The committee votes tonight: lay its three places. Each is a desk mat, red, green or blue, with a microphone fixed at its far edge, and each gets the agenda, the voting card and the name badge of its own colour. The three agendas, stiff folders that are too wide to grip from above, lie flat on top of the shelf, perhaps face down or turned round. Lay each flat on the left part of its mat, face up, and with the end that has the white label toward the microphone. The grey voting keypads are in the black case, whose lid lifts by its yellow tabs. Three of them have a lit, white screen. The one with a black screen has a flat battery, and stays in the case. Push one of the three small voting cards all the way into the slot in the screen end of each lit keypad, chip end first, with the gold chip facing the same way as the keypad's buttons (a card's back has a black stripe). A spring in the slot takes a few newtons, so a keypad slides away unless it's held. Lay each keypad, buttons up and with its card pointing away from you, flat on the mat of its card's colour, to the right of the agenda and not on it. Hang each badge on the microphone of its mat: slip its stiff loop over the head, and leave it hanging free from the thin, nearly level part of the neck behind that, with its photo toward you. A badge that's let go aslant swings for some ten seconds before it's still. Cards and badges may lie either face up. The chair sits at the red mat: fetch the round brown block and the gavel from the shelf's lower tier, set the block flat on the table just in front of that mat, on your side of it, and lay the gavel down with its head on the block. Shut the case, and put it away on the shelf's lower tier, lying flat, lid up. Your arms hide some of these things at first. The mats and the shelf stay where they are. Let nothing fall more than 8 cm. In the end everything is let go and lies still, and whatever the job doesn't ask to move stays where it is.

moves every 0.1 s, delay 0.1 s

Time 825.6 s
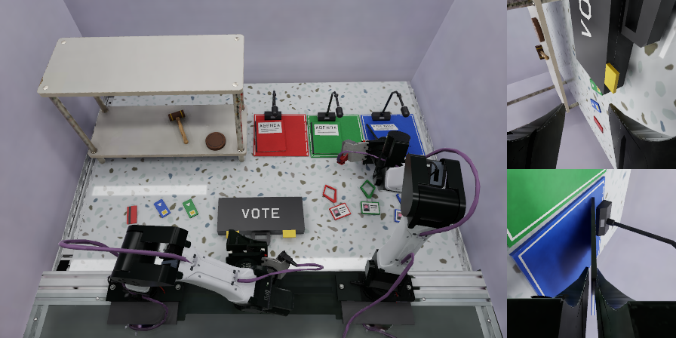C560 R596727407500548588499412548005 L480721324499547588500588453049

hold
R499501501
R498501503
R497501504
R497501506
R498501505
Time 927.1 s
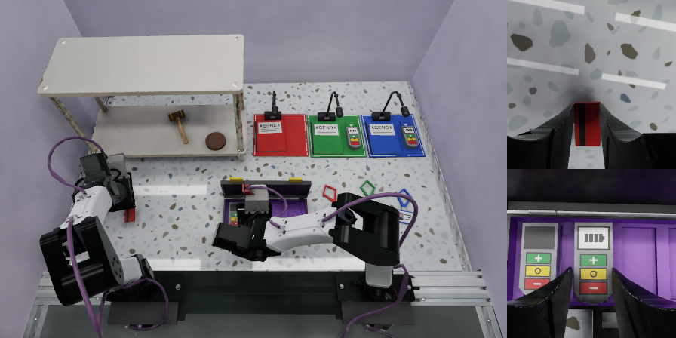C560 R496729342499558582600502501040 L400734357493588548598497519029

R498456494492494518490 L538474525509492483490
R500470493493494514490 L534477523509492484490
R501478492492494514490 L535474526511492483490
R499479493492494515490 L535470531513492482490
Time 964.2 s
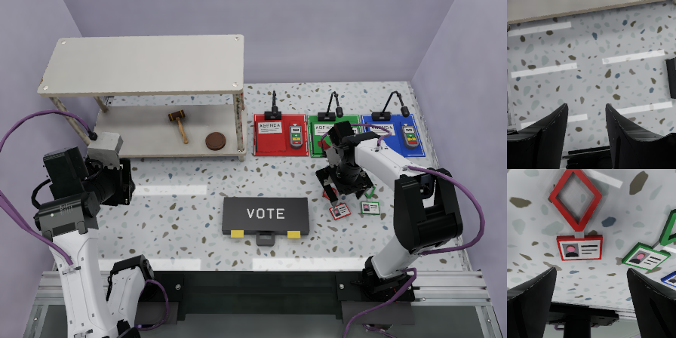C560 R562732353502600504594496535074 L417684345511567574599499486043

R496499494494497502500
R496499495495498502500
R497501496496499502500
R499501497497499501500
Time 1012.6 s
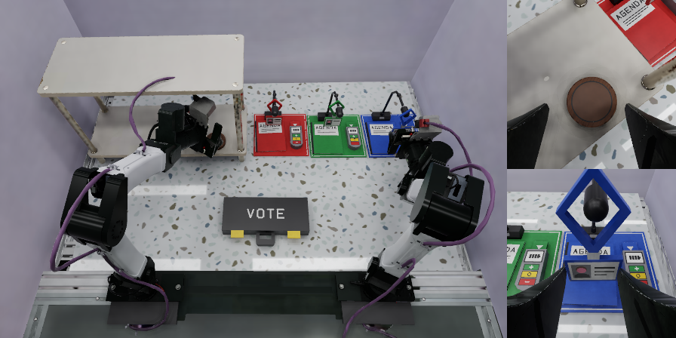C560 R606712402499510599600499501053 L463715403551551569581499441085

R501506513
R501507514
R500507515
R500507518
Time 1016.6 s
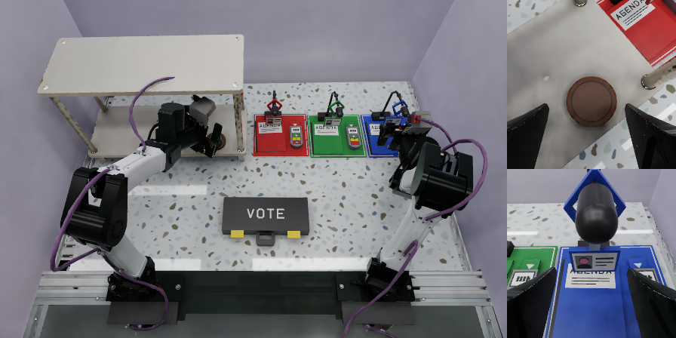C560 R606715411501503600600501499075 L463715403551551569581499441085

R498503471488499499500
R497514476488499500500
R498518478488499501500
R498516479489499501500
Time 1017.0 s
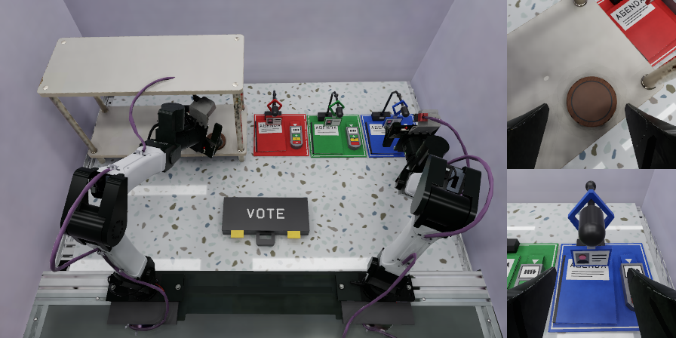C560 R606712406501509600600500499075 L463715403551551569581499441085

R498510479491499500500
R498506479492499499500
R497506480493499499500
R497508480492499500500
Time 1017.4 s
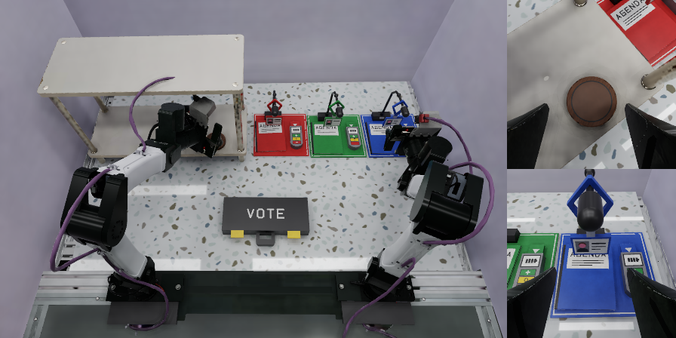C560 R607712403501513599600500499075 L463715403551551569581499441085

R497510482493499500500
R497511484493499500500
R498511487495499500500
R497511488495499500500
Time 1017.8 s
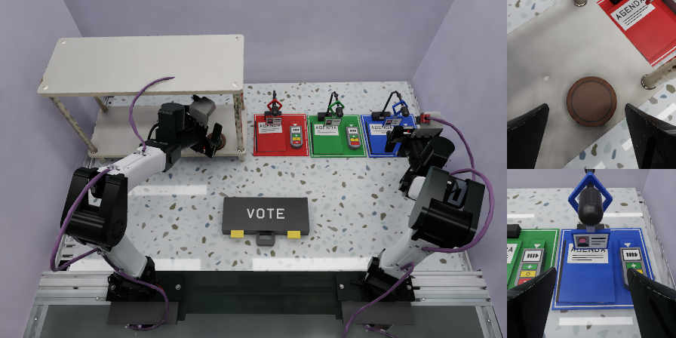C560 R606712401501516599600500499075 L463715403551551569581499441085

R498509489496499500500
R498509489496499500500
R498507491497499500500
R498503495
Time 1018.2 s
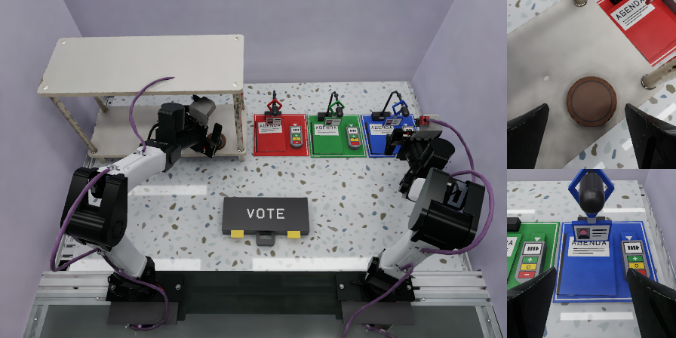C560 R606714399501519598600501499075 L463715403551551569581499441085

R499501498
hold
hold
hold
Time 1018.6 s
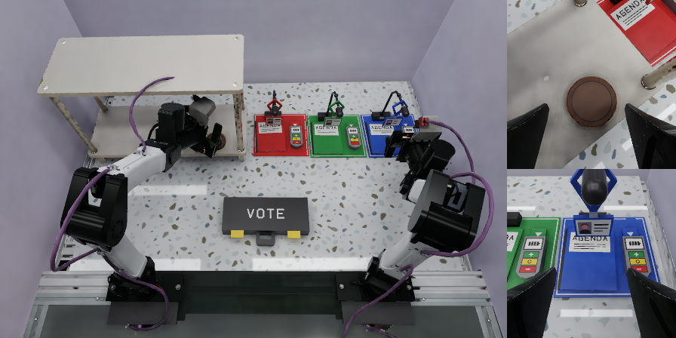C560 R606714398500519598600500500075 L463715403551551569581499441085

L503505502
L505509504
L505510505
L504513506
L505514506
L506514506
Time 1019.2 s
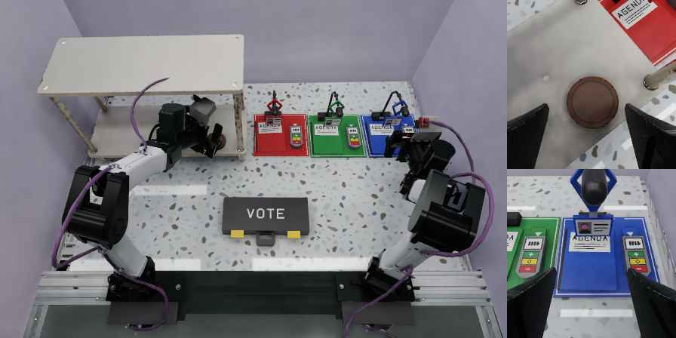C560 R606714398500519598600500500075 L462717403551552569581499441085

L507514506
L507512505
L506511504
L505511504
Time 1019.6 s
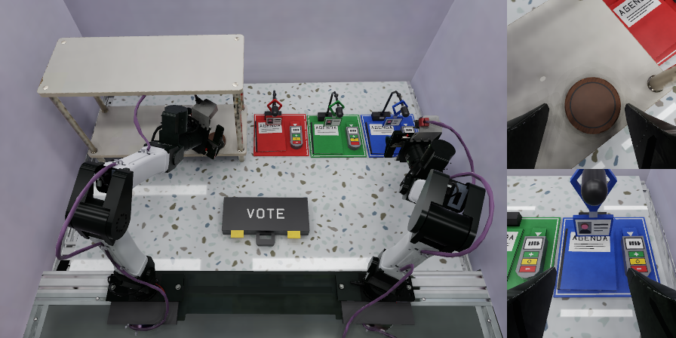C560 R606714398500519598600500500075 L463720404551552569581499441085

L505509503
L504508503
L504506503
L504505503
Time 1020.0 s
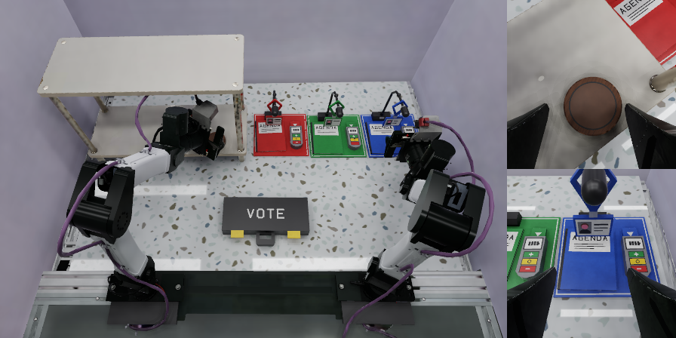C560 R606714398500519598600500500075 L463721404550552569581499441085

L504505503
L504506502
L504505502
L503503501
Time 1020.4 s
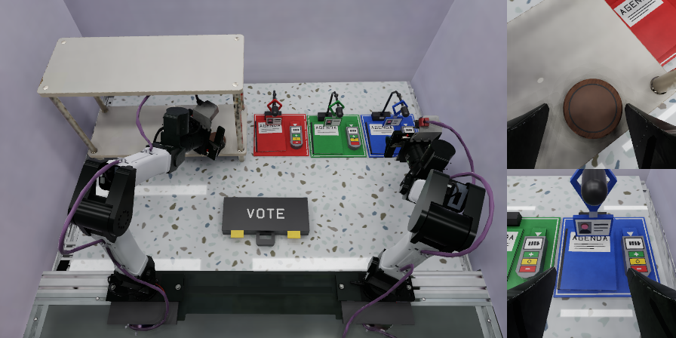C560 R606714398500519598600500500075 L464722405551552569581499441085

hold
hold
hold
hold
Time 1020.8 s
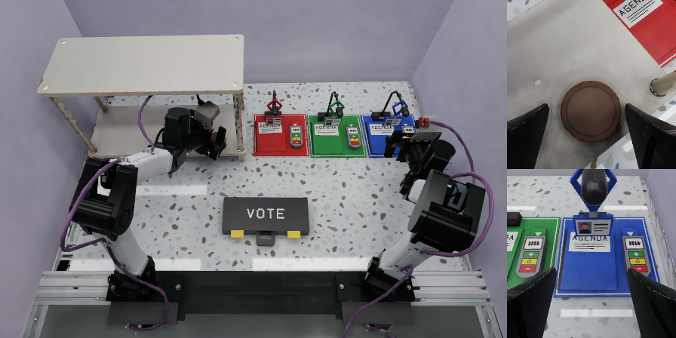C560 R606714398500519598600500500075 L464722405551551569581499441085

hold
R493490497498500500500 L499501499500500500460
R485481493497500501500 L500501499500500500460
R478473485494500502500 L499496499500500500460
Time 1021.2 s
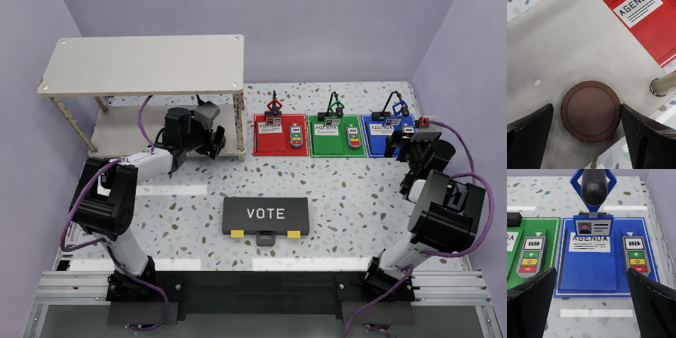C560 R605712397500519598600500500075 L464722405551551569581499441063

R472471479491500502500 L499491499500500500460
R473484479488500504500 L499489499500500500460
R475495473484501504500 L496481495500500501460
R477501470481501504500 L493472490
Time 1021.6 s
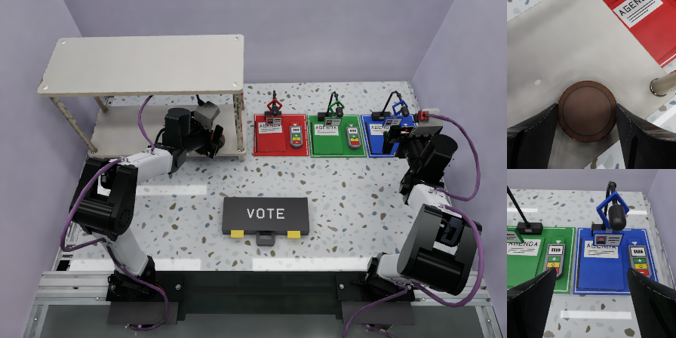C560 R597700392498520598600499502075 L464722405551551569581499441063

R481502473482501504500 L492470489
R480495470483500502500 L494468485501501500490
R480496466482499501500 L496472480501503500490
R481500468482498501500 L498480479500504501490
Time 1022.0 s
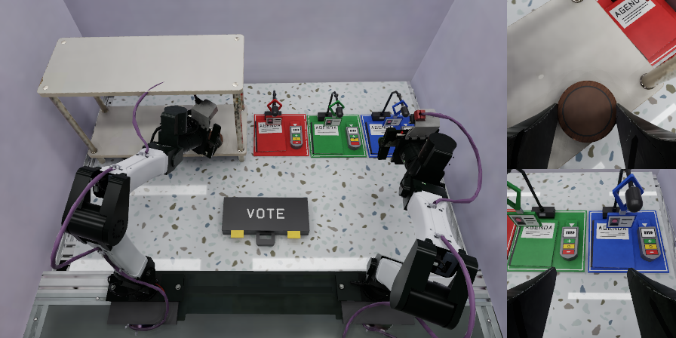C560 R592697383498532595600502501075 L463715401551551569581499441063

R481498464482497500500 L509490472500507501490
R482498461481497499500 L521498468500511502490
R482499461481496499500 L528503466500512502490
R481495457482496498500 L533503468500512502490
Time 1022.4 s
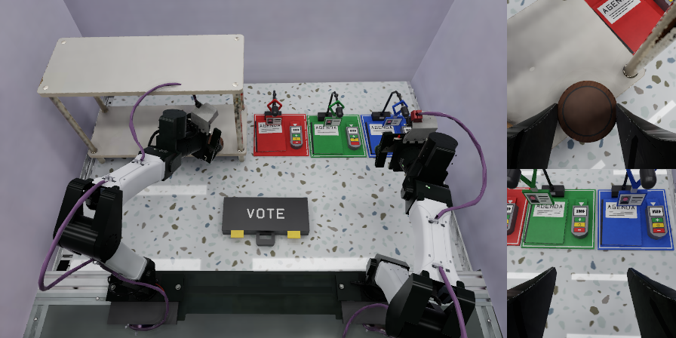C560 R587694374496543590600503503075 L468715393555553565577499436063

R481495456482495498500 L533500472501510502490
R481496454481495498500 L533499475502508502490
R482494452482495498500 L535499477502506501490
R483493451482495497500 L535498479502504500490
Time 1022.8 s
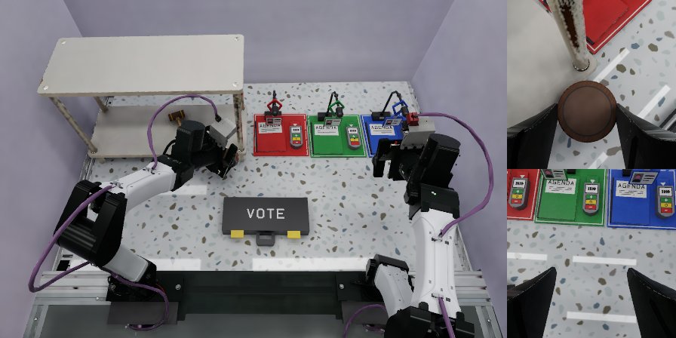C560 R582689363493552585600502507075 L479719383560556557569500428063

R484493451482495497500 L534496484502502499490
R486493455484495497500 L537498488502501499490
R489495458485496497500 L538502491
R491497462486496497500 L539504494501499499490
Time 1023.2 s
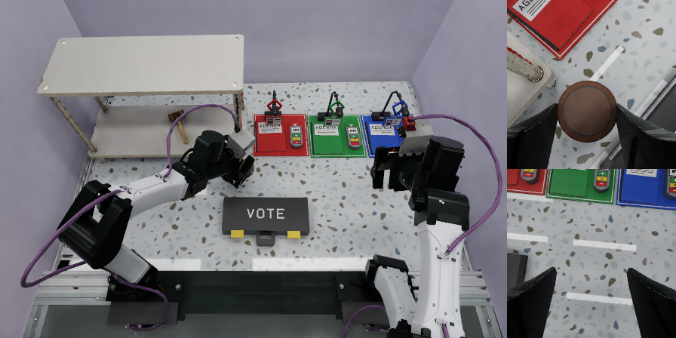C560 R577685352491560579599501511075 L491721376562557554565500424063

R494499471488497498500 L542502503501498498490
R496501481491498498500 L545495513503498496490
R498503488493498499500 L546490521505497494490
R499503492495498499500 L542492527506498494490
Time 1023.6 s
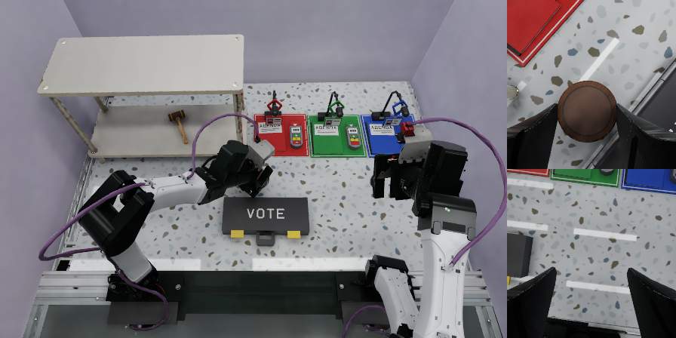C560 R576684346491565576599501512075 L503727374562560551564499423063

R499501494496498499500 L535493530506499494490
R499500495497499499500 L530493533506499494490
R499499496497499499500 L526491531506499494490
R499498498 L520487525505499494490
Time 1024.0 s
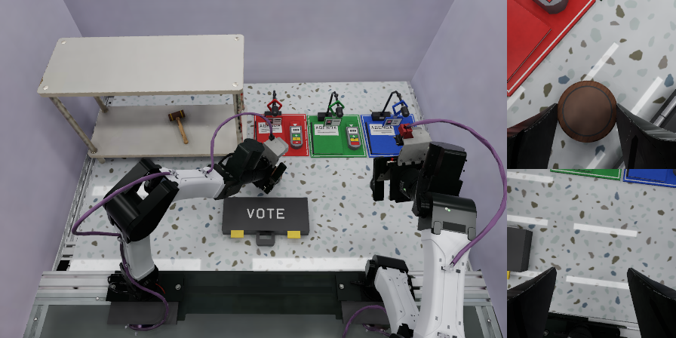C560 R576684345490566574599500513075 L511732379563558552564499423063

L515485523505500494490
L512485523505500495490
L511487523505500495490
L511488522505501496490
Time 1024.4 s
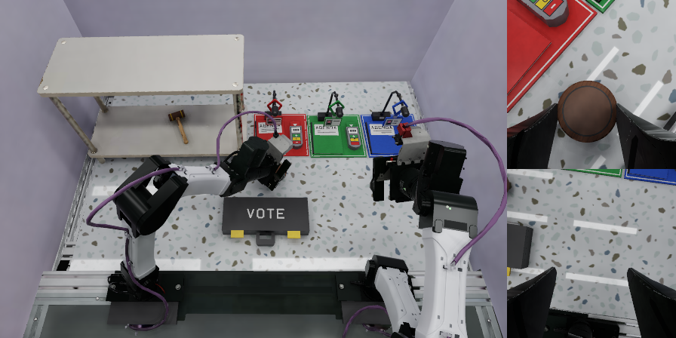C560 R576684345490568573599500513075 L514733382564556552564499423063

L509488521505501496490
L508487522505501496490
L508486523505501495490
L508485522505501496490
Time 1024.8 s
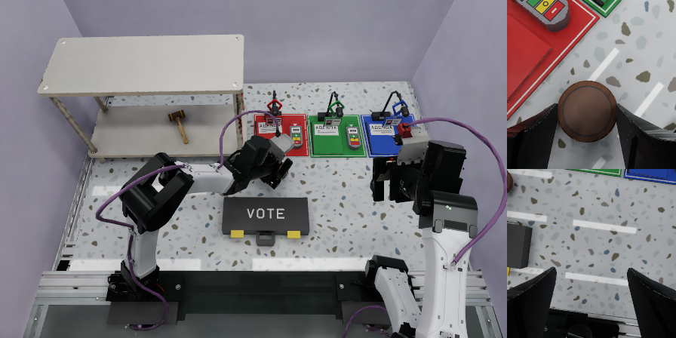C560 R576684345490568573599500513075 L515734384564556553564499424063

L507485518505502496490
L507484515505502496490
L506483514504502496490
L505484514504502497490
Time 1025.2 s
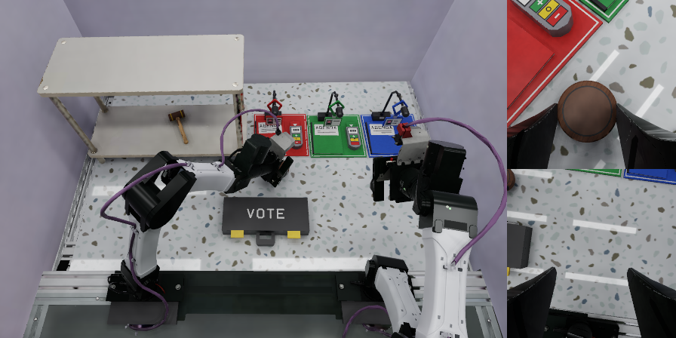C560 R576684345490568573599500513075 L516734385564555553564499423063

L505484513504501497490
L504485513504501497490
L503487511503501498490
L502492507
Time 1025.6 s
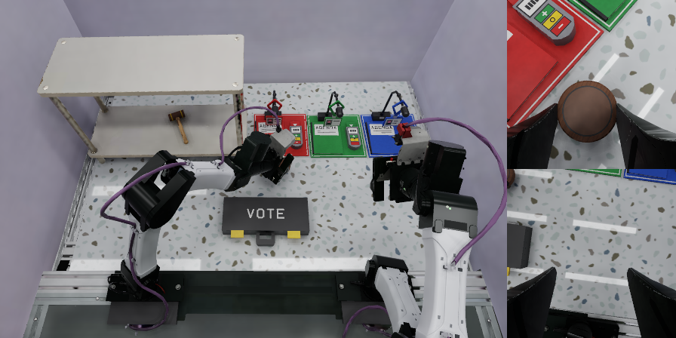C560 R576684345490568573599500513075 L517731388566553554564499423063

L501496503
hold
L500502498
L500502498
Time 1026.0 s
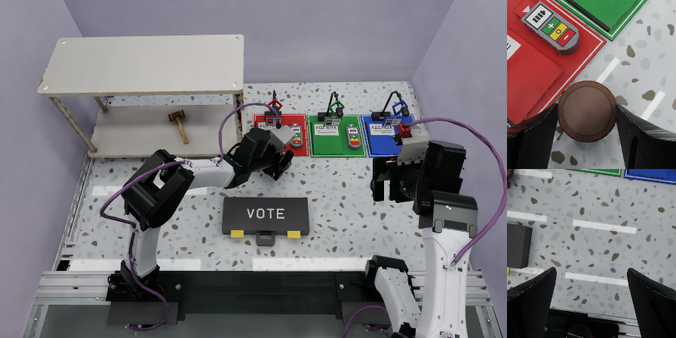C560 R576684345490568573599500513075 L517730389567551554563500422063

L499502499
L499502499
L499502499
L499502499
L499502499
L499502499
L499502499
L500502499
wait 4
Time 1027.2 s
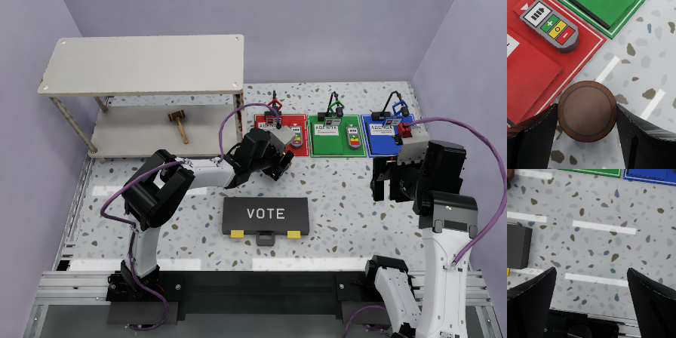C560 R576684345491568573599500513075 L517731389566552554563500422063

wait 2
L502505500
L503511499
L503512499
L504511500
L503507501502499498490
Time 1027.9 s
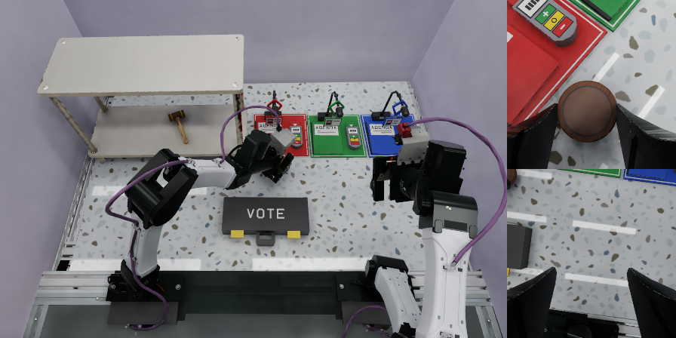C560 R576684345491568573599500513075 L517735389565554553563499422063

L504505502503499497490
L503506501503499497490
L502506500502499498490
L501508499
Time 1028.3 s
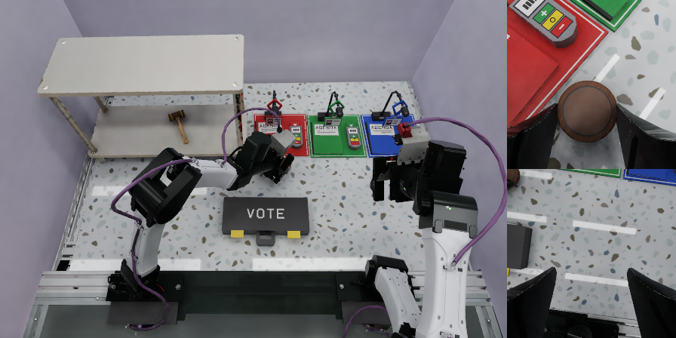C560 R576684345491568573599500513075 L518736390566553554563499422063

L500509498
L499508497
L499506497
L499504497
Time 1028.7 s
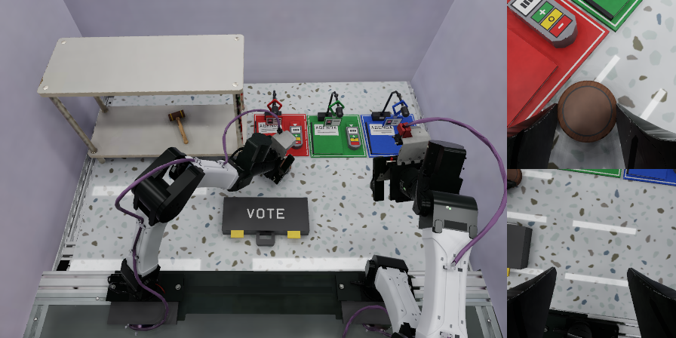C560 R576684345491568573599500513075 L518738390566552554563500422063

L498504496
L498504496
L498505496
L498504496
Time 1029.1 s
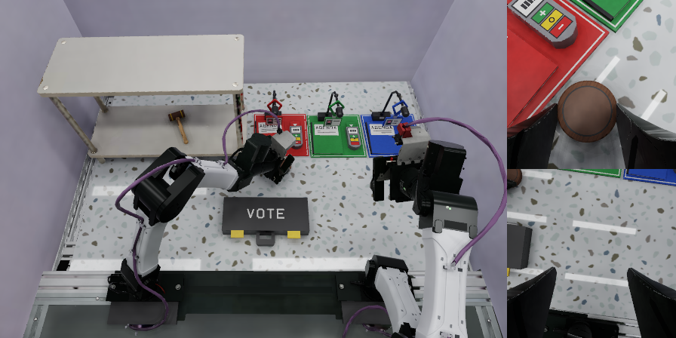C560 R576684345491568573599500513075 L518738390566552554563500422063

L500502498
hold
hold
hold
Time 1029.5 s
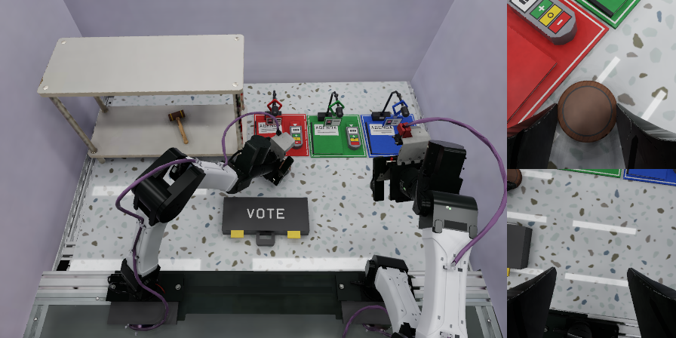C560 R576684345491568573599500513075 L518738389567551554563500423063

hold
hold
hold
L500501499500500500516
L500501499500500500516
